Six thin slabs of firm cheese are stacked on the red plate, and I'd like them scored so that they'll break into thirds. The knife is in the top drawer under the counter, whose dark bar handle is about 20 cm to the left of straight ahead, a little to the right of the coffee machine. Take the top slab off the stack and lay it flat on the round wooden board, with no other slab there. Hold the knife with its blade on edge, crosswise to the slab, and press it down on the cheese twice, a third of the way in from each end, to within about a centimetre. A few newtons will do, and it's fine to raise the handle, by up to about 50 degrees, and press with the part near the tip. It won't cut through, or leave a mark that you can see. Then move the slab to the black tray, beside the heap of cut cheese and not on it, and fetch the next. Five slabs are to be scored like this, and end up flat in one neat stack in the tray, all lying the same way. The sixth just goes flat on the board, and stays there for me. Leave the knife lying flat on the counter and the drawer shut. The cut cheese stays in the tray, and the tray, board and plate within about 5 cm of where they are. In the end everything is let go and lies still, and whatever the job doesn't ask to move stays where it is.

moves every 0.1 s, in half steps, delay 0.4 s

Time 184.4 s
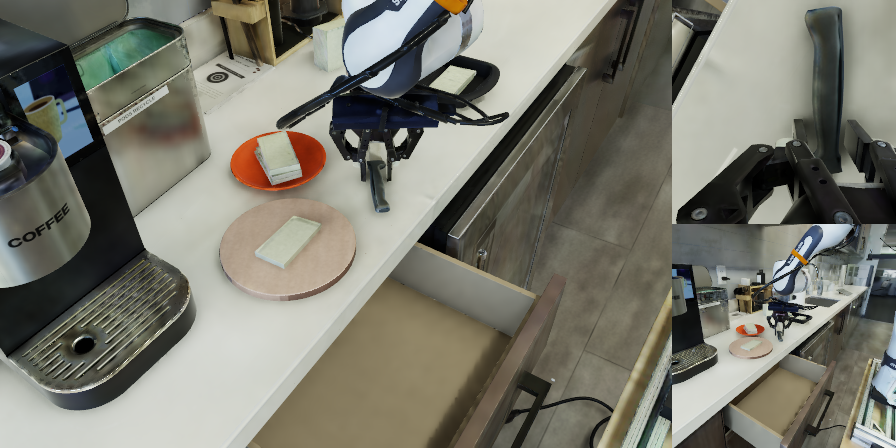C543 R507647432500600500400500504032e576508370

R502448499
R499396494498500501490
R498352489497500505490
R496330458485498521490
R495326427473496537490
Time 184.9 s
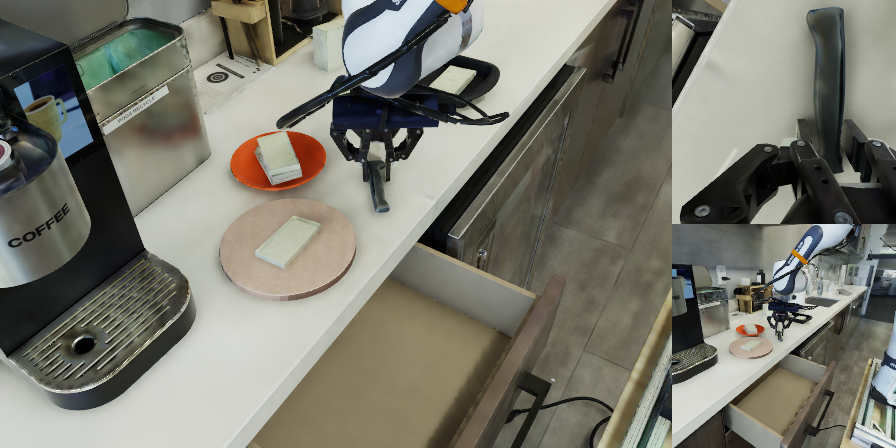C543 R508647432501600499400501504030e577508369

R496344396459492552490
R500362379451490560490
R509382377447488566490
R513392378447488568490
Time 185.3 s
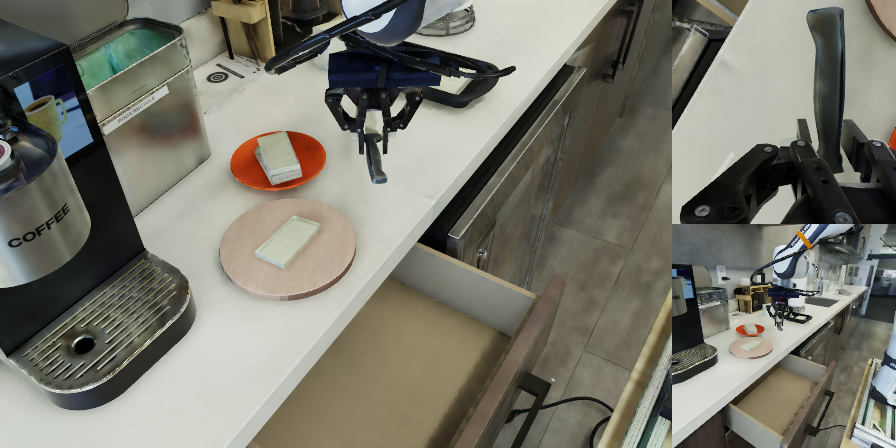C543 R506630429497600495400497503030e586504365

R514406382447490570490
R513414384447490570490
R509430385447490570490
R506444386447492568490
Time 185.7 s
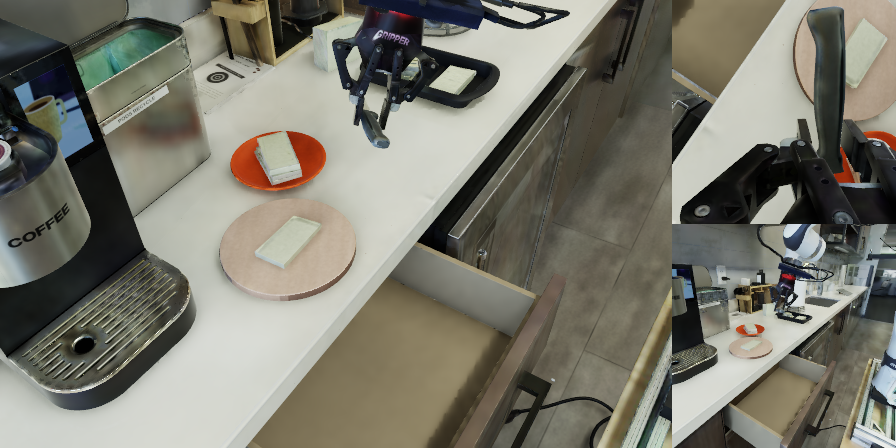C543 R504610413472591469404471502030e603499359

R504462388449494566490
R503476392450494564490
R502490398450496564490
R498504403448496562490
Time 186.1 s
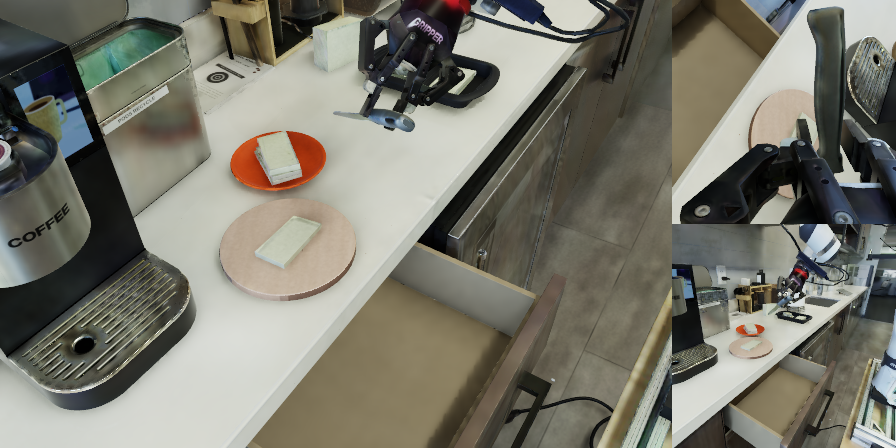C543 R506598395449565443418443509030e614499357

R491536426455498553490
R484566445463500545490
R479588476477502527490
R476602498488504516490
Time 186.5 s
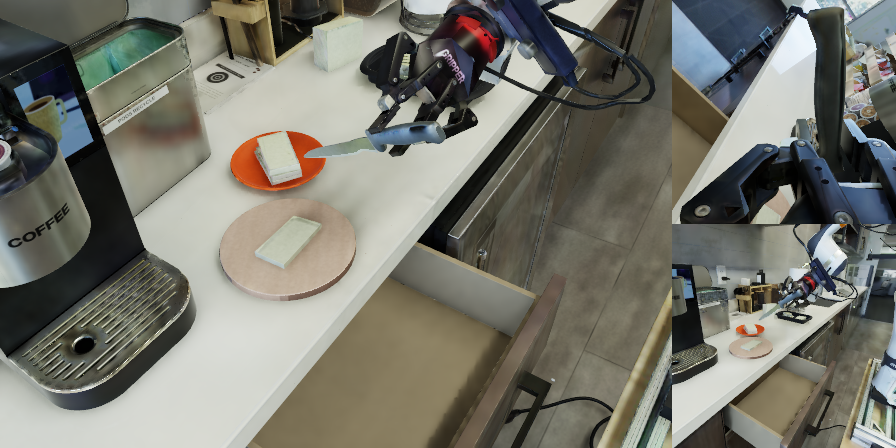C543 R507592377438527426439424524030e614499360

R475596517497504505490
R476584525
R478558522
R483536519
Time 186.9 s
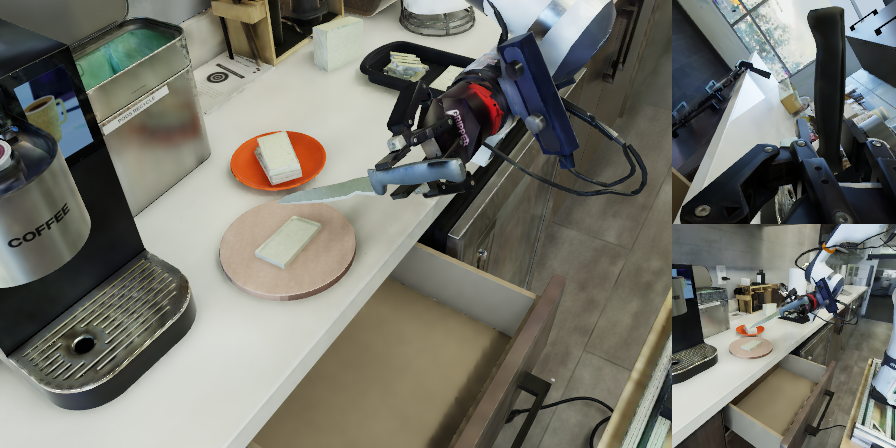C543 R507597366437497422456419538030e595502366

R486520515
R490510514
R490506514
R491506512
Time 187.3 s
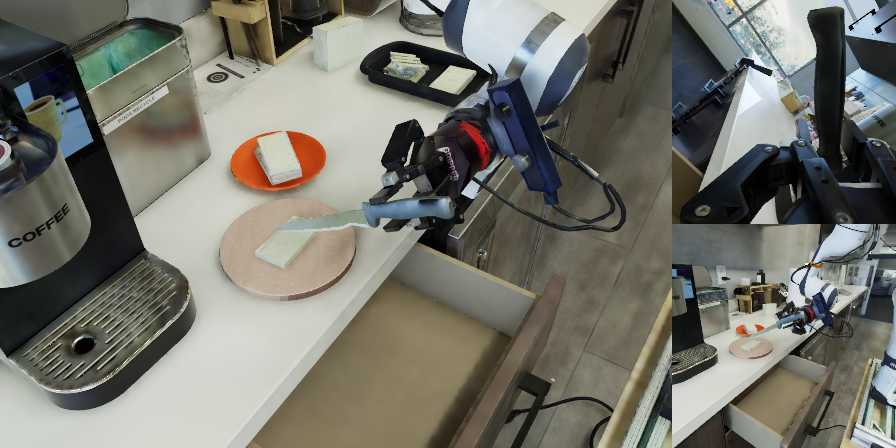C543 R505607366437495422458418539030e579507370

R493508511
R496508507
R499508506
R499506504
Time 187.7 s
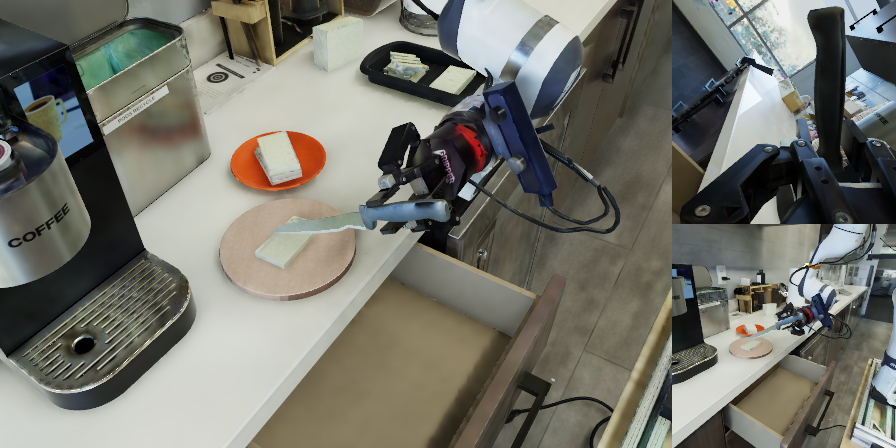C543 R505608367437495422458418539030e577508370

R500502502
hold
hold
hold
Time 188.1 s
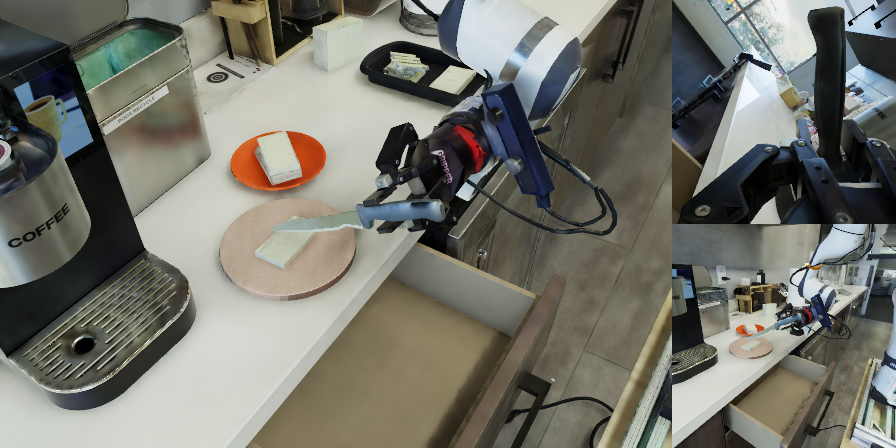C543 R504609368436495423458418540030e576509371

R503504497
R505510495
R506516493
R508520492
R508520492
R508520492
R510518492
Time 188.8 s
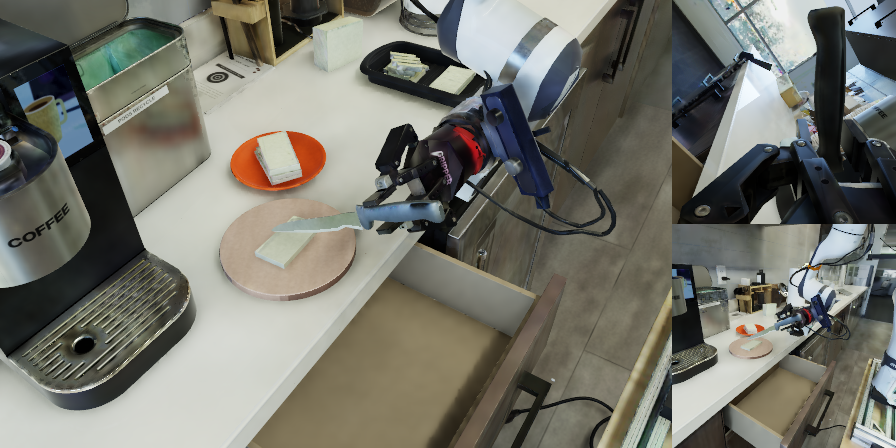C543 R504610368436495423458418540030e575509371

R510518492
R510516492
R510514492
R512514493
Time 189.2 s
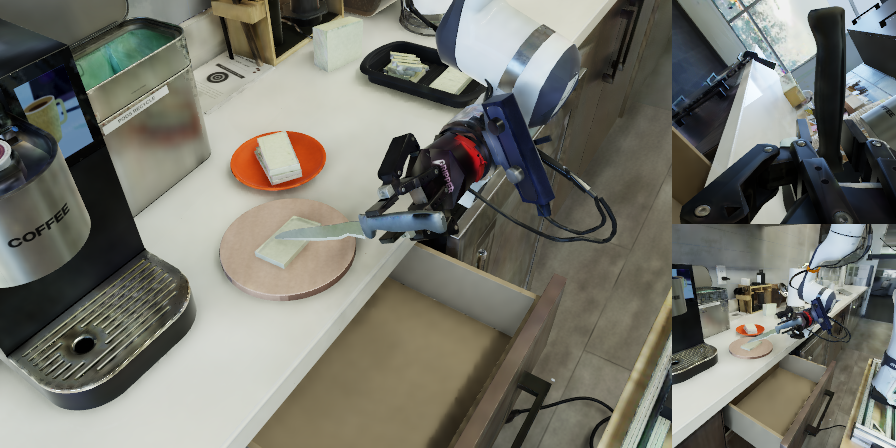C543 R505613367436496423458418539030e573510372

R512518491
R512516491
R510514492
R510512492
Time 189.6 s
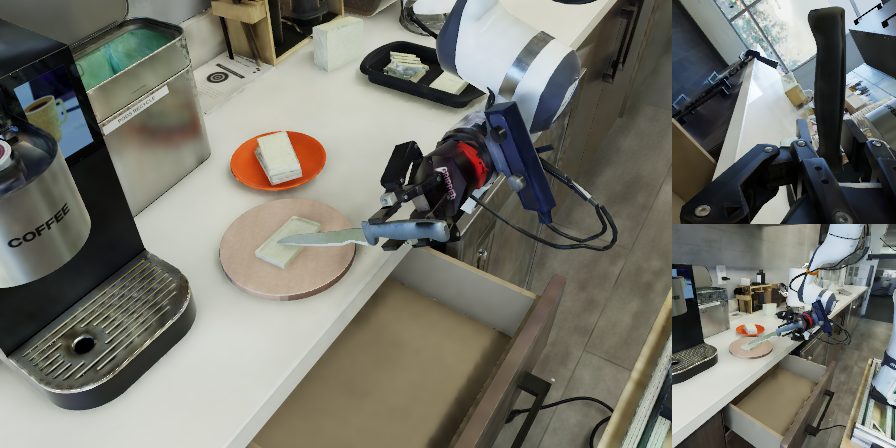C543 R505615367436496423459417538030e572511372

R510512492495500495490
R510512492495500495490
R510512492495500495490
R510512492497500495490
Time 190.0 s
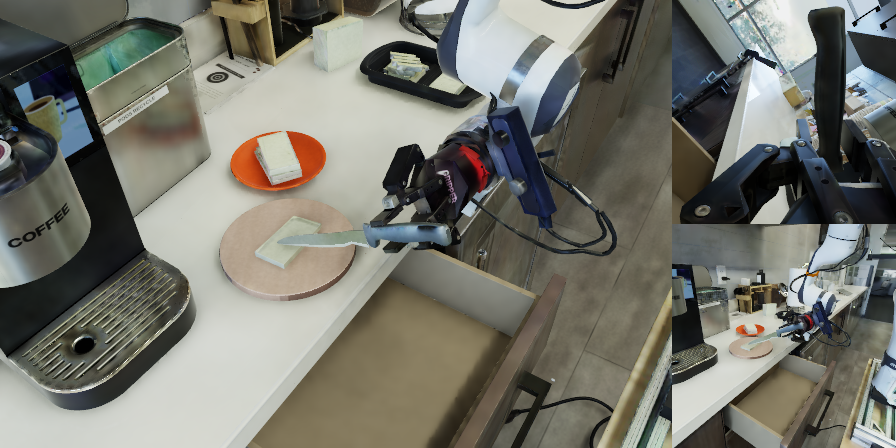C543 R506615367436495423460417538030e571512373

R510512492497500495490
R508510492
R506510493
R505510495
R503508497
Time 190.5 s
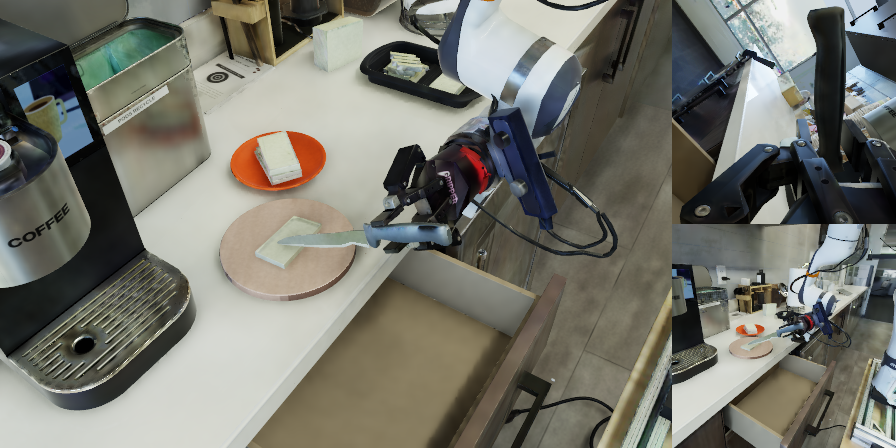C543 R506615367436495424460417539030e570512373

R500506498
R500506498
R500504498
R500504498
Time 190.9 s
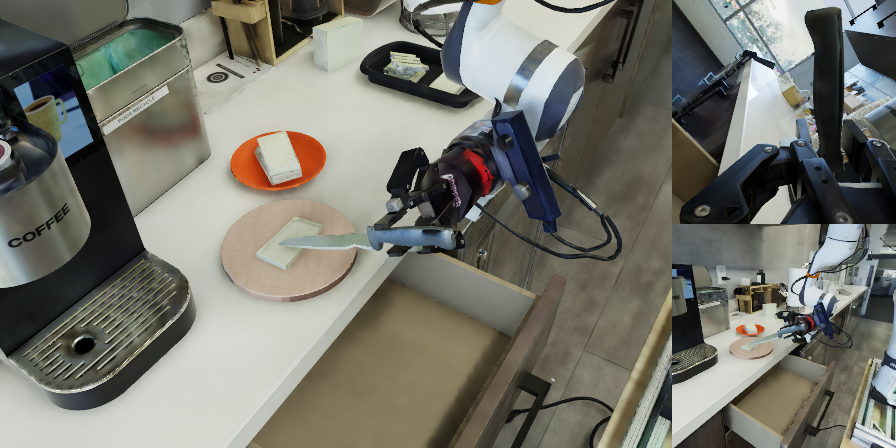C543 R507616366435494424460418540030e570512373

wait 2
R493484503
R488464507
R478436513
R471410520
R476404531
R484402541507500506490
R503424550508500508490
R518448554510502509490
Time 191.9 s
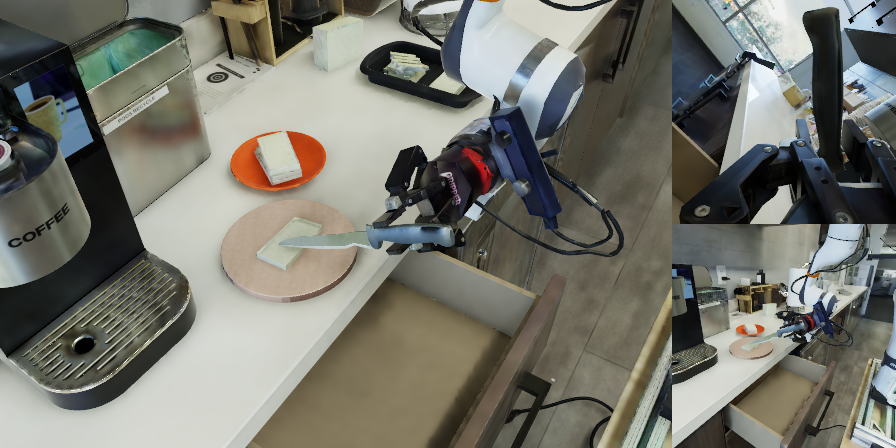C543 R506615366435495424457420542030e572512373

R523474540510502511490
R522490528509502512490
R519498515507500512490
R517504506509500514490
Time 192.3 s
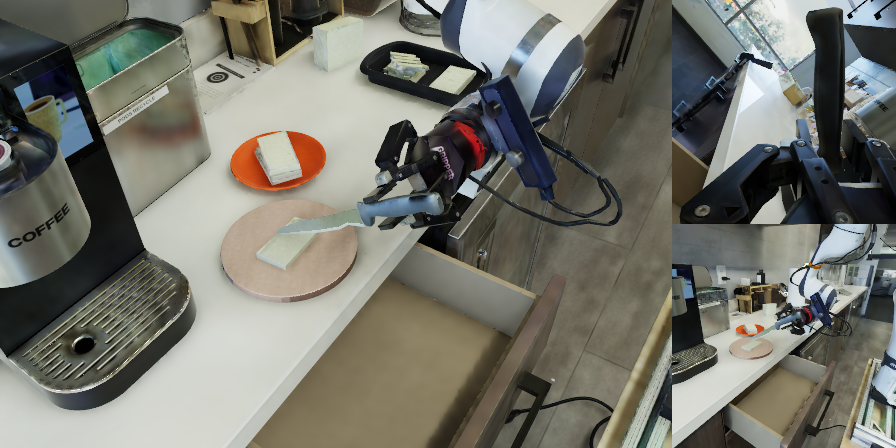C543 R505608370435496424454422543030e577508371

R513494505508500516490
R509486506506500516490
R506480510505500514490
R504480509505500512490
